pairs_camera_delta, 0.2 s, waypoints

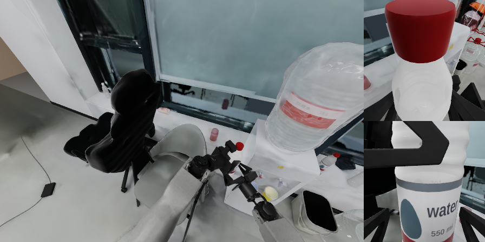R 241 227 685, -44 -68 59, 90 -30 32, 88. L 239 167 640, 85 -3 53, 44 62 -66, 58. Base. Camera 1477, 0 -73 -69

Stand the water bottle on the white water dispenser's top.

R: position x=+2 y=-2 z=+2 rotation rx=+0.8 ry=+0.7 rz=-0.3 grip=-42 | L: position x=+1 y=+0 z=+0 rotation rx=-0.4 ry=-0.6 rz=+0.1 grip=-11 | base forward=-1 left=+0 turn_left=+0.0
